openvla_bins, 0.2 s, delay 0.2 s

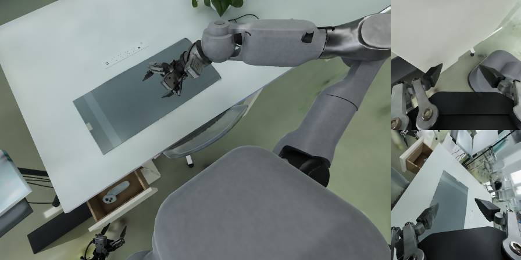R -153 -150 705, -73 30 62, -65 -57 -50, 88. L -387 476 971, 17 -48 86, 98 9 -14, 87. Camera 915, 0 -31 -95

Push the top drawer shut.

128 128 128 128 128 128 255 117 113 133 133 127 128 255
